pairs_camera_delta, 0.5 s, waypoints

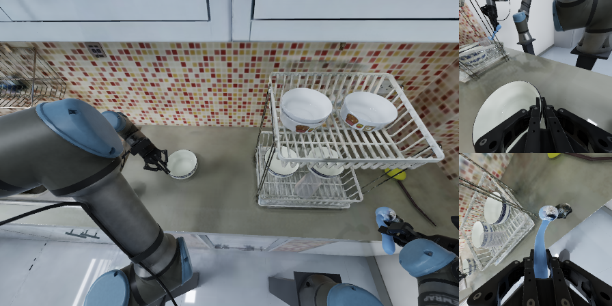R 497 255 535, -17 12 98, 66 75 3, 29. L -288 85 785, 64 75 17, -72 66 -22, 7. Camera 758, -2 -57 -82

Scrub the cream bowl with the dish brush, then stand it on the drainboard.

R: position x=-132 y=-10 z=-26 rotation rx=-6.3 ry=-11.4 rz=+28.5 grip=-28 | L: position x=+14 y=-3 z=-32 rotation rx=-0.1 ry=+0.0 rz=+0.0 grip=-7
